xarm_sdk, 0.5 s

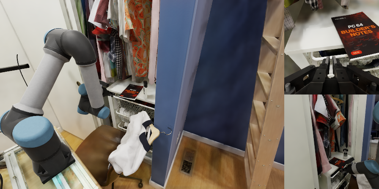R 530 261 23, 79 17 -59, 17 -98 -5, 7. Camera 24 -549 636, 60 57 -56, 68 -73 -1
arm.set_servo_cartesian([529.8, 261.0, 22.8, -174.9, -54.0, 5.7])
arm.set_gripper_position(73)

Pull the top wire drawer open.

arm.set_servo_cartesian([539.1, 276.5, 3.8, -177.4, -56.5, 10.9])
arm.set_gripper_position(5)
